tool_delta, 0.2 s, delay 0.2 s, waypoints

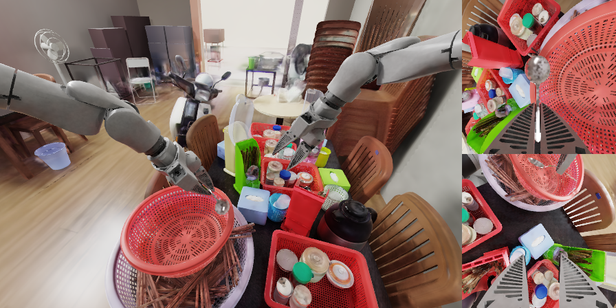R 187 402 527, -36 92 16, -58 -35 74, 64. L -69 460 433, 45 86 24, -73 51 -45, 8. Base. Camera 746, 0 58 81, 100 -1 0

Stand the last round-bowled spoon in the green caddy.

R508509503497503503502 L496488507502494482492 B500500500
